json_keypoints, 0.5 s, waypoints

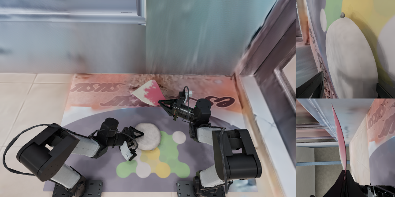R 328 -93 193, 46 89 -2, -3 -1 -100, 2. L 224 12 35, 28 -80 -52, -25 47 -85, 60. Camera -110 -25 861, 57 -1 -82, 0 -100 1
{"right": {"points": [273.5, -199.7, 195.8, 328.7, -92.9, 204.5, 328.0, -93.0, 182.4]}, "left": {"points": [190.0, 108.7, 98.1, 214.1, 30.9, 1.4, 234.1, -6.1, 68.9]}}

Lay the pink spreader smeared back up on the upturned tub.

{"right": {"points": [243.1, -215.9, 162.2, 278.4, -101.0, 155.1, 277.2, -103.6, 135.3]}, "left": {"points": [175.4, 145.8, 123.8, 207.1, 69.5, 28.0, 223.5, 32.0, 96.8]}}
